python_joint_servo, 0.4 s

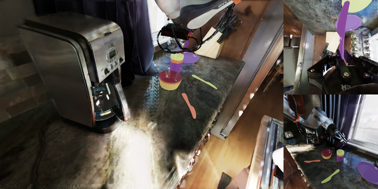R joints -4 10 4 -110 -64 104 116, 587 -222 259, -2 -86 -51, 100 -1 -2, 18. Camera 258 541 428, 52 -60 -61, -75 -67 1
arm.servo_j([-0.076, 0.172, 0.063, -1.918, -1.113, 1.822, 2.020])
arm.gripper.move(0.018)

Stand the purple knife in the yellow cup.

arm.servo_j([-0.027, 0.248, 0.070, -1.831, -1.203, 1.728, 2.072])
arm.gripper.move(0.000)
